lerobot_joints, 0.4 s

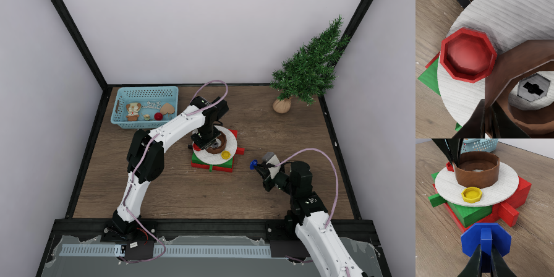R joints 10 24 8 -10 -31 -15, 209 -177 124, 66 65 -37, 70 -71 0, 7. L joints -42 126 114 -78 0 -81, 314 17 104, 0 0 -100, 63 -77 0, 5. Camera -168 -8 952, 52 2 -85, 0 -100 -2
{"right_j1.pos": 10.3, "right_j2.pos": 24.2, "right_j3.pos": 8.2, "right_j4.pos": -9.6, "right_j5.pos": -31.5, "right_j6.pos": -14.8, "right_grip.pos": 8, "left_j1.pos": -42.4, "left_j2.pos": 126.0, "left_j3.pos": 114.5, "left_j4.pos": -77.8, "left_j5.pos": 0.5, "left_j6.pos": -81.2, "left_grip.pos": 5}

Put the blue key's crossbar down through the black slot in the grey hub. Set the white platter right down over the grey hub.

{"right_j1.pos": 10.3, "right_j2.pos": 24.2, "right_j3.pos": 8.2, "right_j4.pos": -9.6, "right_j5.pos": -31.5, "right_j6.pos": -14.8, "right_grip.pos": 0, "left_j1.pos": -43.4, "left_j2.pos": 125.9, "left_j3.pos": 114.4, "left_j4.pos": -77.8, "left_j5.pos": 0.5, "left_j6.pos": -91.6, "left_grip.pos": 0}
